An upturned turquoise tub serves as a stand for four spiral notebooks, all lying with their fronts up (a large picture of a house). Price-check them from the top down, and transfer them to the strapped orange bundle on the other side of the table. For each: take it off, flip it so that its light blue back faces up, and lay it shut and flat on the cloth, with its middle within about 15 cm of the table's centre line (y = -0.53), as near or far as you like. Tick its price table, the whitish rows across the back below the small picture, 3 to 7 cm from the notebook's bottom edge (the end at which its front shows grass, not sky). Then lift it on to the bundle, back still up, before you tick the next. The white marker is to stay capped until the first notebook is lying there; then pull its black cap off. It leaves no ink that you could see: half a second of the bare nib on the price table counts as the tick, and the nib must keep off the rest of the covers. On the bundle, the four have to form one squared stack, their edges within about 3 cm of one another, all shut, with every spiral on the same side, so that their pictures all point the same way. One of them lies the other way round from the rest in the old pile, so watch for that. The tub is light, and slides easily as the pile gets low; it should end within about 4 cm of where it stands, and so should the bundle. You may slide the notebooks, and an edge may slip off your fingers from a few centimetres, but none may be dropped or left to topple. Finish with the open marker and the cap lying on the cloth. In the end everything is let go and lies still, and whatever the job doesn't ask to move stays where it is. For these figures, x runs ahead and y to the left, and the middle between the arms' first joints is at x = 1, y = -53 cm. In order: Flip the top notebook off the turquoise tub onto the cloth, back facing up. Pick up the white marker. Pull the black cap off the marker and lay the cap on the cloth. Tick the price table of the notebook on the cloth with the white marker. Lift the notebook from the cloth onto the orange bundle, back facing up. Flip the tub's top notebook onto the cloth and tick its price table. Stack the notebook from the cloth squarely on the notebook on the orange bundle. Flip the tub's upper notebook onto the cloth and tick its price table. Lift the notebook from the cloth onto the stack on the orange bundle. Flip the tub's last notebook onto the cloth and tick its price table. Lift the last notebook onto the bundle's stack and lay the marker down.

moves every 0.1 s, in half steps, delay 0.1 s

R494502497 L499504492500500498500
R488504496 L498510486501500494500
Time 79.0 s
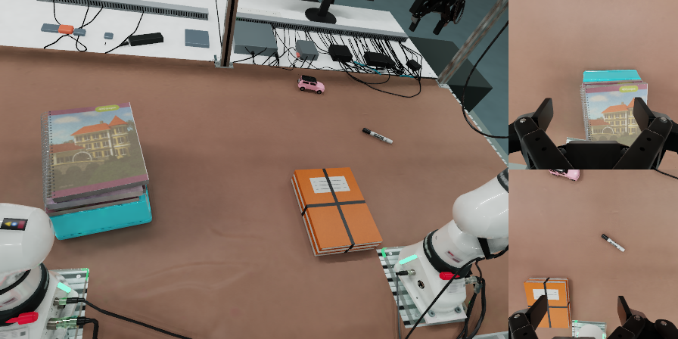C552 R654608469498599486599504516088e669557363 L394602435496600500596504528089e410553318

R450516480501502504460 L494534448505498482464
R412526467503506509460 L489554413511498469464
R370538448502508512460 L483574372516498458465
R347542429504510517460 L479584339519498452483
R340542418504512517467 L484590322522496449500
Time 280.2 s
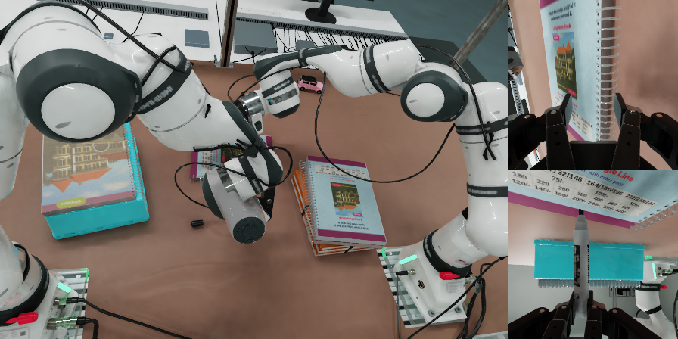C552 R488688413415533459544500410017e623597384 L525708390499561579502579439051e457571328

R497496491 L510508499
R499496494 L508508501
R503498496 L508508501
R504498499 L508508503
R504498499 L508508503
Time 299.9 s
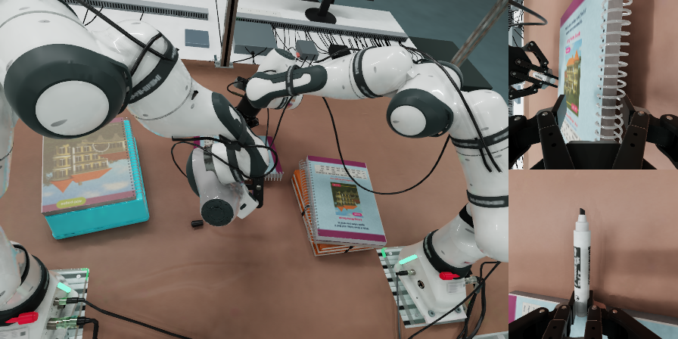C552 R522717449468595497594532505017e615597376 L527705398521558579510579440063e453568327

R507498440490498497490 L501444547555520522500
R507498440490498497490 L504450543551500522500e531520497
R509498441490498497490 L506462539545482521500e548536501
R508498445492498497490 L502480531538464514500
R510498449492498497490 L506492525533454509500
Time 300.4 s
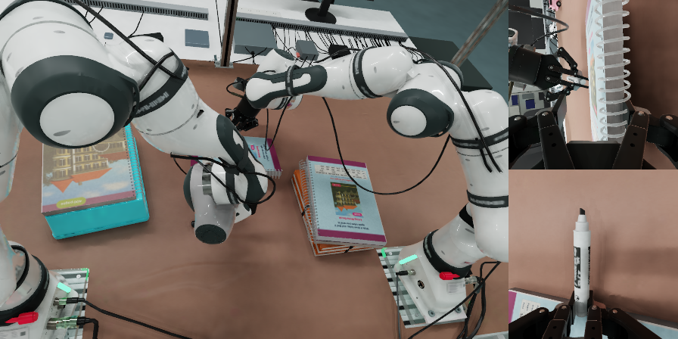C552 R522717447468595496594532505016e615597376 L524699401514537592497593463063e458571325

R511498453492498497490 L513498522525462506500
R512498457494498497490 L517500523518472503500
R512498459494500497490 L515496524512484502500
R514500462494500497490 L512486526510490499500
R514500462494500497490 L511478524510494499460
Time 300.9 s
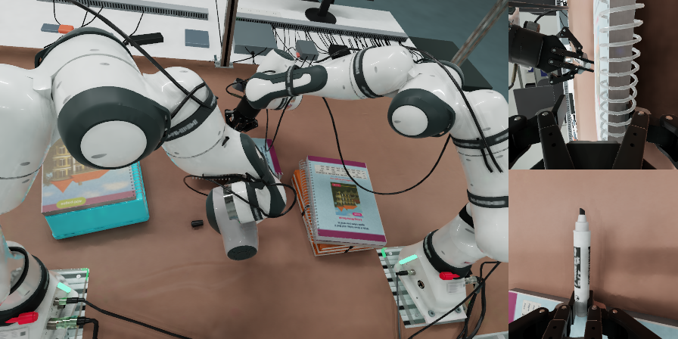C552 R522716446468595495594532505016e615597376 L524702401497530595501595470063e466578325

R514500464494500497490 L511474522510498499460
R514500464494500497490 L509474520510498499460
R512500463494500497490 L509474522510498499460
R512498463494500497490 L509474522510498499474
R512498463494500497490 L509474520510498499479
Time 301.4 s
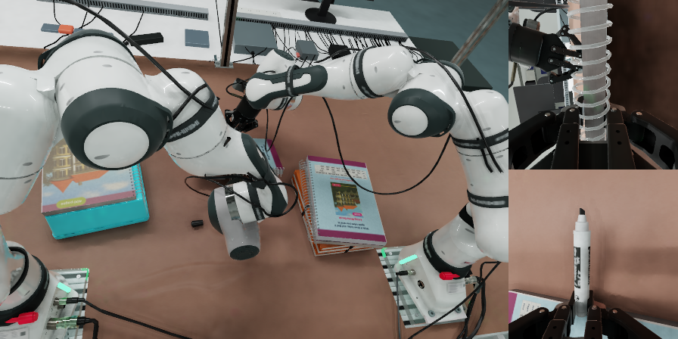C552 R522716446468595495594532505016e615596376 L524702401496530595501595470021e467579326

R514500464494500497490 L511474522510500499481
R514500464494500497490 L511474522510500499481
R514500464494500497490 L511474522510500499481
R514500464494500497490 L511474522510500499490
R514500464494500497490 L511474522510500499490
R514500464494500497490 L511474522510500499490
R514500464494500497490 L511474522510500499490
R514500464494500497490 L511474522510500499490
R514500464494500497490 L511474522510500499490
R514500464494500497490 L511474522510500499490
R514500464494500497490 L511474522510500499490
R514500464494500497490 L511474522510500499490
R514500464494500497490 L511474522510500499490
R514500464494500497490 L511474522510500499490
R514500464494500497490 L511474522510500499490
R513498468494500497490 L511474522510500499490
R512496473494500497490 L511474522510500499490
R511488496494500497490 L511474522510500499490
R511480520494500497490 L511474522510500499490
R526460542494500497490 L511468520508500499490
R541444563 L510464518506500501490
R578422572 L508432513496500499490
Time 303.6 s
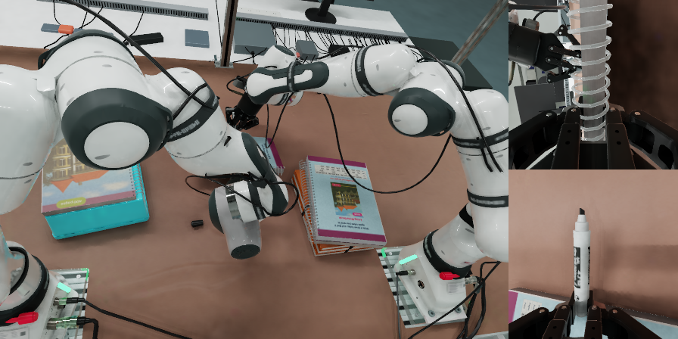C552 R523712449468594492595532504016e618595377 L524701403495529596501596471020e465578325

R612406573 L509400505488500498490
R640396567 L512358498480502497490
R656390556 L511322494476502496490
R663390545503500494490 L504302488477504494490
R666392539503500494490 L492298483477506494490
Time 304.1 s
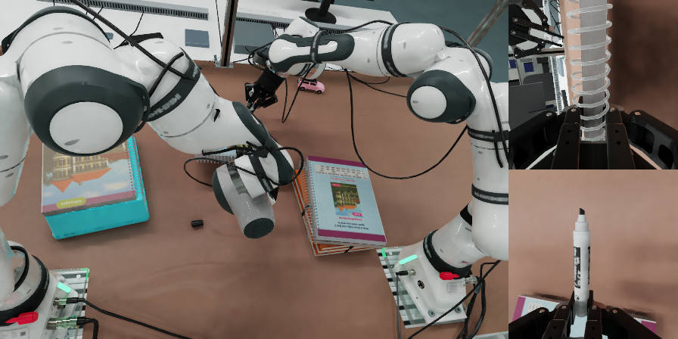C552 R541693463467594492594534504016e627585378 L527687404493545589502589455020e456569322

R669398533501504490490 L485308478479506495490
R671404532500510488490 L481322475478506497490
R676412526499522480490 L483358475484504498490
R681418523496534475490 L487388478490504497490
R683422517495546469490 L490428482
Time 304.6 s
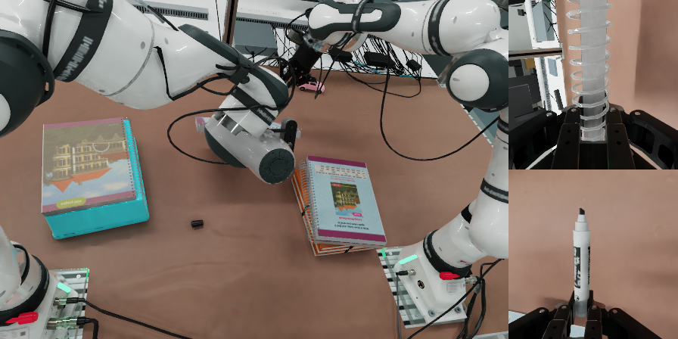C552 R567672470470595492595530496016e640572374 L526660403494559580504580441020e439557313

R684424515493554467490 L494458483
R682424515493556467490 L496472485504506501490
R681422517493558467490 L498474488504504501490
R677424518493556467490 L499470492504504499490
R673426520493556467490 L503466494507504497490
